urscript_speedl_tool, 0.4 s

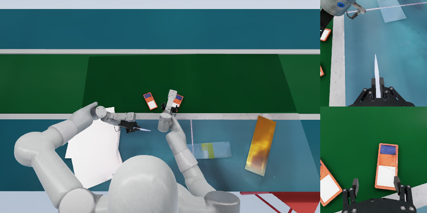R 63 1170 540, 16 70 70, 97 1 -23, 69. L -128 1128 378, 74 67 -8, -10 0 -99, 7. Camera 1227, 0 91 42, 100 0 0

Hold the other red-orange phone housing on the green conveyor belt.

speedl(in_tool([-0.012, 0.032, 0.022, -0.15, -0.03, 0.16]), a=5) # right
rq_move(0) # right
speedl(in_tool([0.000, 0.000, 0.000, 0.00, 0.00, 0.00]), a=5) # left
rq_move(255) # left
